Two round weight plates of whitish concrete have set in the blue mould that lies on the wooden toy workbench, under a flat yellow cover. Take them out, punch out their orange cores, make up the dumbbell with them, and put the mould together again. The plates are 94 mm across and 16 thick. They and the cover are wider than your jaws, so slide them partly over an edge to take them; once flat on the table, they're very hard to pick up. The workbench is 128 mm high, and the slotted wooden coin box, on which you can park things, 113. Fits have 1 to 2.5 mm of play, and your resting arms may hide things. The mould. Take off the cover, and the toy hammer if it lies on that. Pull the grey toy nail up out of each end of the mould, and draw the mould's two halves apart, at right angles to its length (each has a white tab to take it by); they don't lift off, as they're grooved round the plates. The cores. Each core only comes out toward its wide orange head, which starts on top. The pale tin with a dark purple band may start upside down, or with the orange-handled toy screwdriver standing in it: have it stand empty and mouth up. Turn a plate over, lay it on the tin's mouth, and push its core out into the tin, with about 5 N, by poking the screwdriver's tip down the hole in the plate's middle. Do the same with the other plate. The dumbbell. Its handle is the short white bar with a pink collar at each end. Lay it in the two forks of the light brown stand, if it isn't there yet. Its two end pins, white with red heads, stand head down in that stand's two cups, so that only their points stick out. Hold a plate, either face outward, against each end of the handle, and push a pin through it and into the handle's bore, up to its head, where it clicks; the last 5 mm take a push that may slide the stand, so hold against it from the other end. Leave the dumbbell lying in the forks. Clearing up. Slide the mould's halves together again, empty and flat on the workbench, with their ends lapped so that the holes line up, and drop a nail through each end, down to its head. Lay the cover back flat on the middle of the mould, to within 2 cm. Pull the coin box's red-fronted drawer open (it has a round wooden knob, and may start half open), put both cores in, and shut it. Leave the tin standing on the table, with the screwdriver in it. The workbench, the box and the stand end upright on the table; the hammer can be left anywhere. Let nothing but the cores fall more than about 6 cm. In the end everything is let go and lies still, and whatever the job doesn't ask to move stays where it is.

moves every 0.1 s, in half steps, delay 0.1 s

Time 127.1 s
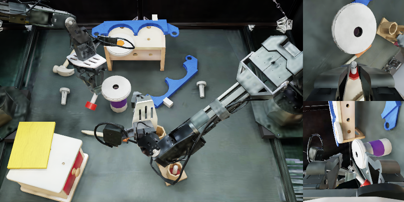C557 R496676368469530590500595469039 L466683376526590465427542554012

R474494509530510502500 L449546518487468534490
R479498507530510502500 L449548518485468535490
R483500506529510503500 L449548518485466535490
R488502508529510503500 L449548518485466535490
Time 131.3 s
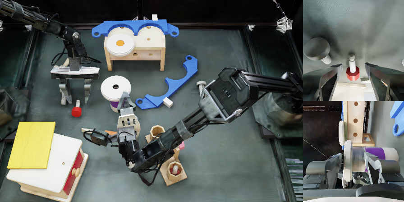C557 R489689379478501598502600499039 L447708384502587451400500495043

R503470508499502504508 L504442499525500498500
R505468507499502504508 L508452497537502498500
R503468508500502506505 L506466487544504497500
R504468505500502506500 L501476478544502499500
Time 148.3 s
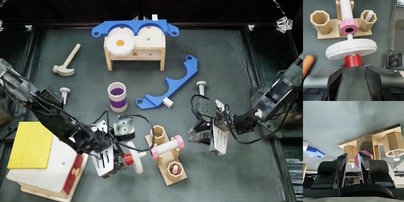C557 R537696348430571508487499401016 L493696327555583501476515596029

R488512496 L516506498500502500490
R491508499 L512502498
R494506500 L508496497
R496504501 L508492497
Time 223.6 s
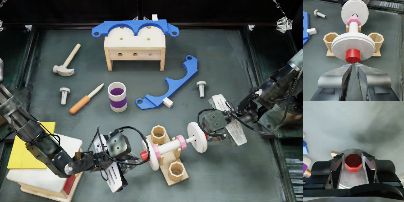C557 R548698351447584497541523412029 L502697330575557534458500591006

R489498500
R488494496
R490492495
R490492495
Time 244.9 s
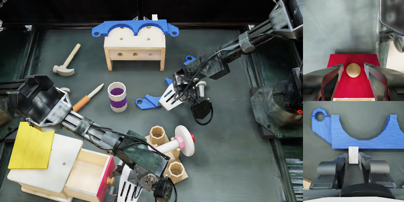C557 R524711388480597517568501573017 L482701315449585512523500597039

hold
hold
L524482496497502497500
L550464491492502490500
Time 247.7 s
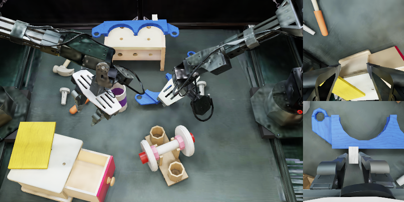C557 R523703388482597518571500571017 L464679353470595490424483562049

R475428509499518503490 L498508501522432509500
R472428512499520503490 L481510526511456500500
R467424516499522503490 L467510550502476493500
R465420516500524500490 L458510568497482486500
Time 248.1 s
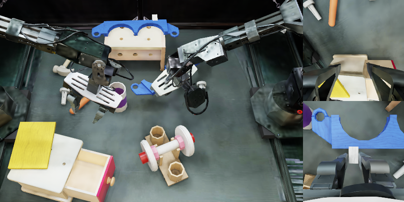C557 R519691390485597519578500562017 L461679357475596488408480534049

R464418517500524500490 L456512573498484484500
R460420518498524501490 L454514569498484484500
R462428520498522501490 L457514564500484483500
R459430521500524500490 L455520566500482483500
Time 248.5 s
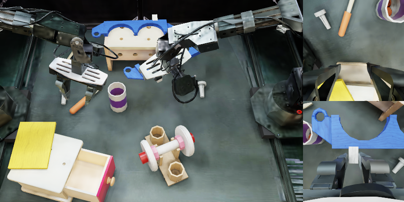C557 R512678393487597521586500551017 L453679369489598485404493525049

R457432522500524500490 L455524566502482482500
R456434520500522500490 L457528566503480484500
R447442525498522501490 L458536561502480489500
R440450529498524501490 L459546559502480493500
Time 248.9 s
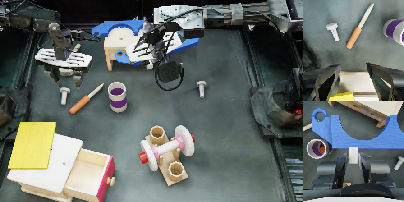C557 R504667396491597522592500540017 L445681381503599487401505514049

R437456533500524500490 L459552559502480495500
R435478533500524500490 L465564552501484502500
R433496532500524500490 L469572545500486506500
R432510535500524500490 L470580542497488510500
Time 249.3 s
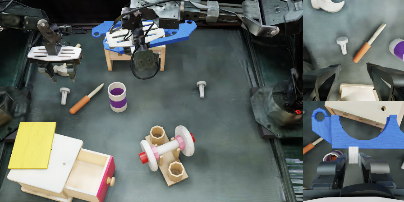C557 R492664402495597522596499527017 L439689391508599490400509504049

R438520530501522502490 L473582533496494512500
R449524529501520502490 L478578522494496513500
R459520521501516502490 L483570512494500513500
R468514518499514503490 L486558509494500513500
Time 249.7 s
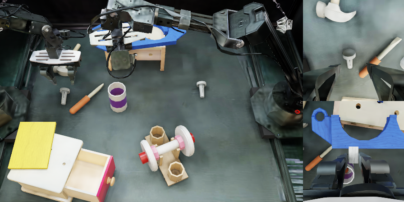C557 R483670406499597523599498515017 L436700396505599490400506501049

R477504514499512504490 L488546502493500511500
R488506508501508504490 L489542500494500508500
R493504505501506504490 L492540496496500508500
R495504504501506504490 L492538494496500508500
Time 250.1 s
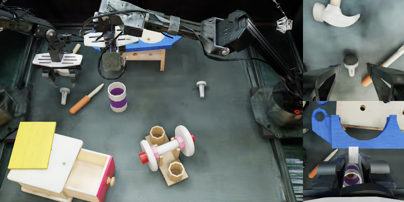C557 R480674408500597523599498511017 L435705397504599489400504501049

R497506503 L492534494496500508500
R499508503 L494534494494502506500
R501508502 L494534494494500506500
R501510502500504500490 L494532494496500506500
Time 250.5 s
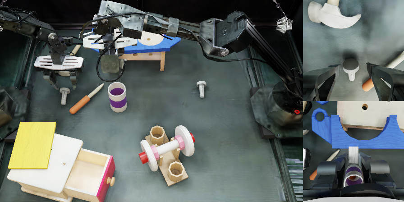C557 R479676408499597523600499509017 L436708398503599489400504501049

R501504502 L492528494496500508500
L491522493496500508500
R501488502 L491518493496500506500
R501488502 L491518493496500506500
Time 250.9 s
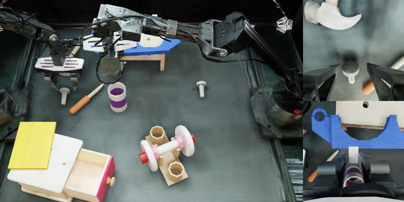C557 R479678408500597523600498509017 L435709398503599489400503501049

R500488500 L491518493496500506500
R501488502 L491516493496500506500
R501488502 L494512494496500506500
R501488502 L497508497
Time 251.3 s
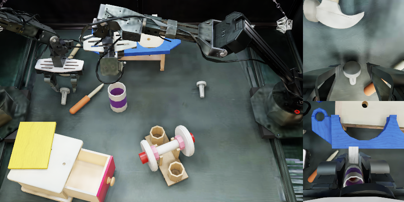C557 R479678408501597523600498508017 L435711397501599487400501501049

R500490500 L499504498
R500490500
R501490502
R500490500
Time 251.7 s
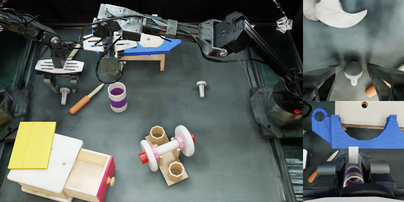C557 R479678408500597523600498508017 L434711397500599487400500501049

R500494500
L503498503
hold
hold
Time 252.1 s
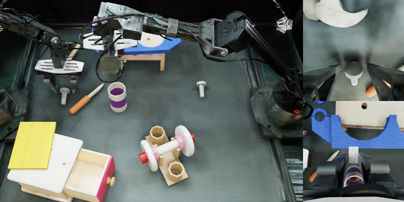C557 R479677408500597523600499508017 L434711397500599487400500501049

L504498501
L504498501
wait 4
R503506501500502500490
R503510503500506500490
R501512504
R501510504
R500508500
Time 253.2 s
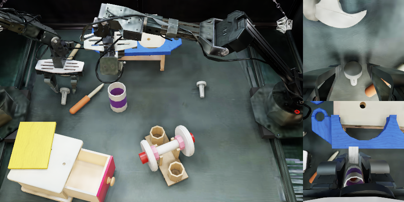C557 R479678408500597523600499505017 L434711397500599487400500501049

hold
R499504509
R499502515
R499504522
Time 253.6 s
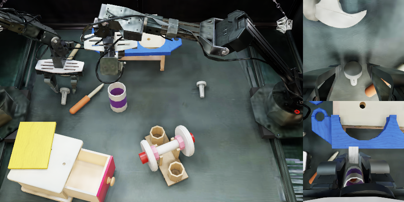C557 R480678409500597523600499505017 L434711397500599487400500501049

R497504516
R495504515
R494504513
R494508513
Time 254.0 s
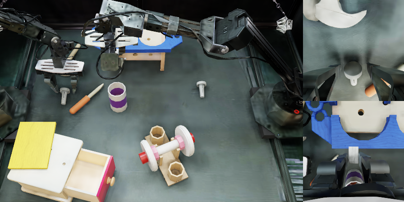C557 R480677412499597523600500504017 L434711397500599487400500501049

R495514517
R495516510
R496518508
R496516501
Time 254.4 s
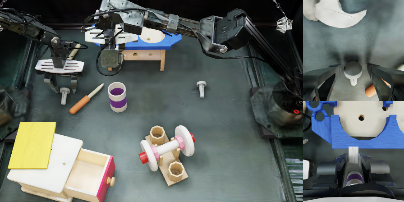C557 R479677414499597523600500504017 L434711397500599487400500501049

R497516499
R497516499
R497518499
R497514499
R498506501
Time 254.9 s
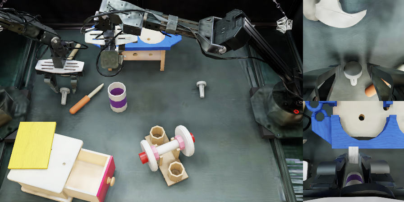C557 R479678414500597523600499505017 L434711397500599487400500501049

hold
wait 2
R495500498
R492500494500502500490
R489500493500504500490
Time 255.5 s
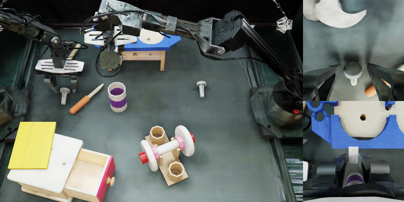C557 R478678414500597523600499504017 L434711397500599487400500501049

R488502491
R495500491
R497500491
R499504492
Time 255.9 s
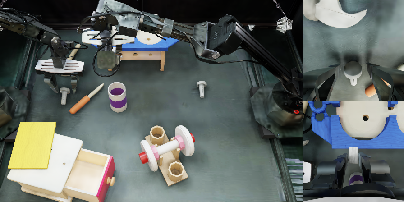C557 R477678414500597523600499503018 L434711397500599487400500501049

R499506492
R500508489
R502510493
R503510490
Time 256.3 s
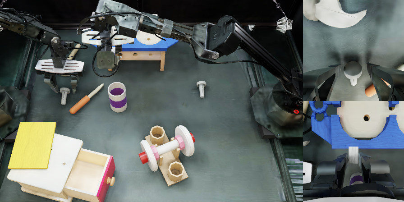C557 R477679414500597524600500503018 L434711397500599487400500501049

R500500500500500500490
hold
hold
hold
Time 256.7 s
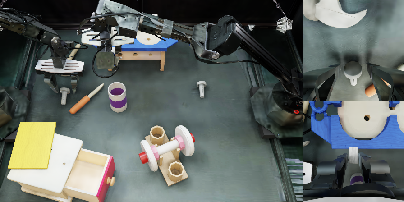C557 R477679414499597524600500503018 L434711397500599487400500501049

R501502496
R503502501
R503502503
R504504505499502498490
R505502509
R505502513
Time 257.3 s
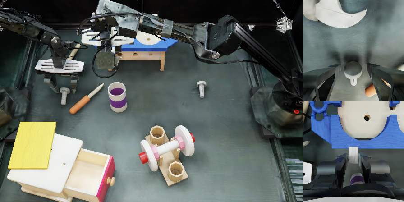C557 R477679414499597524600500503018 L434711397500599487400500501049

R505502520
R504502522
R505502526
R504504522
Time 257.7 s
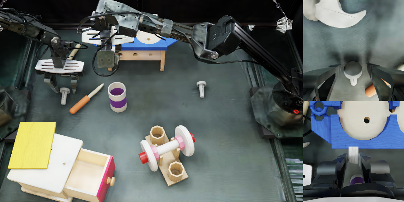C557 R477679417500597524600500503018 L434711397500599487400500501049

R503504520
R502502518
R502502518
R503502516
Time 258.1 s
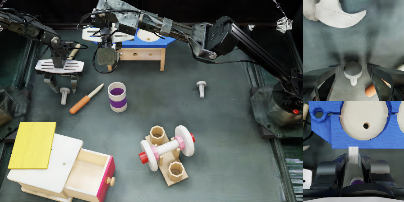C557 R477679419499597524600500503018 L434711397500599487400500501049

R504502511
R503502508
R503502508
R502502506
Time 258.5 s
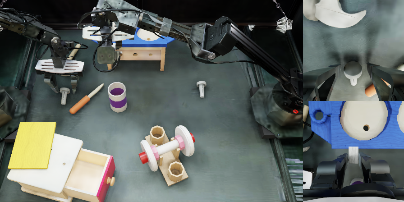C557 R477679419500597523600500503018 L434711397500599487400500501049

R503502508
R503502508
R505502507
R502502506
R505502507
R505500507
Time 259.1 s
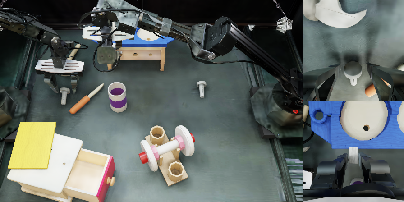C557 R477679419499597523600500503018 L434711397500599487400500501049

R505496509
R507498508
R505498509
R505498507
R505498507
R504498505
R504498505
R504496505
hold
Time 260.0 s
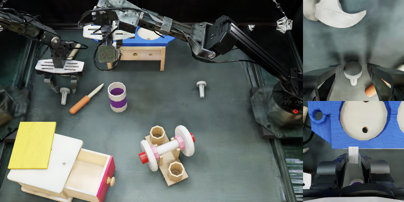C557 R477679421500597523600500502018 L434711397500599487400500501049

R497498492
R497498491
R497498491
R497498491
R497498491
R498500494
R497500492
R498498494
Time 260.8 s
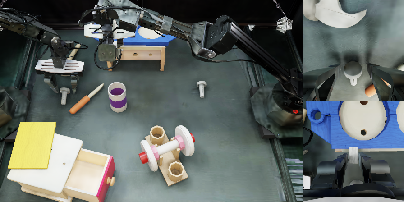C557 R478679422501597524600499502018 L434711397500599487400500501049

R496496495
R498498494
R497500497
hold
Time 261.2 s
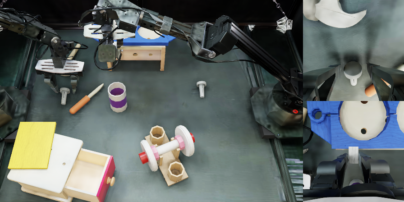C557 R477679420500597523600499502018 L434711397500599487400500501049

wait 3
R499500504
R499500504
R500500506
R499502509
R500504511500502500490
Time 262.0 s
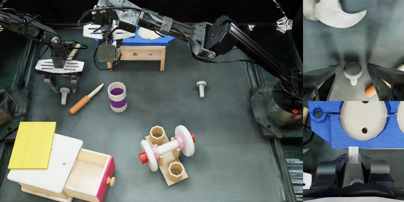C557 R477678420500597523600500502018 L434711397500599487400500501049

R502504512
R502504512
R501502510
R503504508
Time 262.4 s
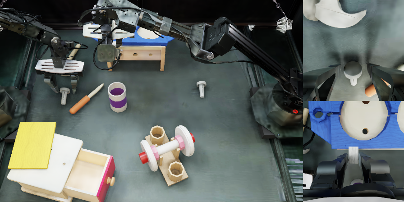C557 R477679421500597523600500502018 L434711397500599487400500501049

R503502508
R505504507
R503500508
R503500508
